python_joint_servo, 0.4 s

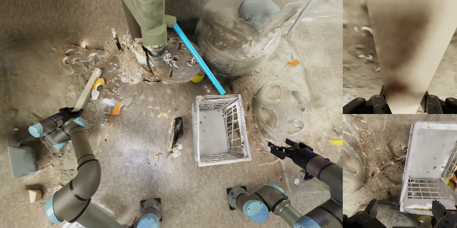R joints -70 -53 -112 -77 81 16, 377 -359 435, 49 2 -87, -3 100 0, 87. L joints 123 -28 57 -141 -124 54, 756 782 24, 57 -29 -77, 45 89 0, 50. Camera 425 181 1113, 20 -8 -98, -11 -99 6
right.servo_j([-1.225, -0.929, -1.949, -1.341, 1.409, 0.283])
right.gripper.move(0.087)
left.servo_j([2.152, -0.496, 0.995, -2.467, -2.170, 0.943])
left.gripper.move(0.050)

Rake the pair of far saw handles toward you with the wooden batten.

left.servo_j([2.155, -0.550, 1.087, -2.459, -2.192, 1.020])
left.gripper.move(0.009)
